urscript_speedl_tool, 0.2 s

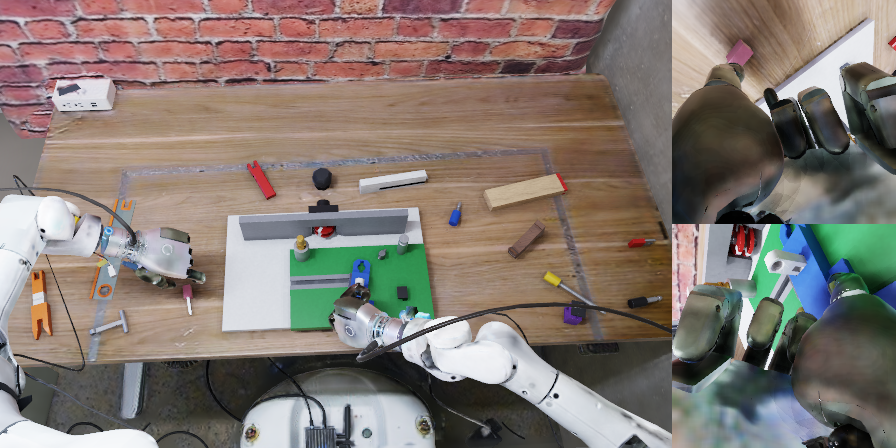R 45 1067 399, 5 87 49, 99 1 -12, 33, tips 41 -140 240, 42 -185 242, 32 -140 150, 53 -143 142, 67 -149 120. L -316 1056 449, 1 100 0, 97 -1 26, 31, tips -7 146 238, -7 189 237, 4 149 142, 22 154 132, 41 162 118. Camera 1123, 0 88 48, 100 0 0

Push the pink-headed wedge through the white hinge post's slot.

speedl(in_tool([0.000, 0.000, 0.000, 0.00, 0.00, 0.00]), a=5) # right
rq_move(255) # right
set_thumb([0.000, 0.000, 0.000]) # right
set_index([0.000, 0.000, 0.000]) # right
set_middle([0.000, 0.000, 0.000]) # right
set_ring([0.000, 0.000, 0.000]) # right
set_little([0.000, 0.000, 0.000]) # right
speedl(in_tool([-0.002, -0.016, 0.024, 0.03, 0.00, 0.06]), a=5) # left
rq_move(172) # left
set_thumb([0.000, 0.000, 0.000]) # left
set_index([0.000, 0.000, 0.000]) # left
set_middle([0.000, 0.000, 0.000]) # left
set_ring([0.000, 0.000, 0.000]) # left
set_little([0.000, 0.000, 0.000]) # left
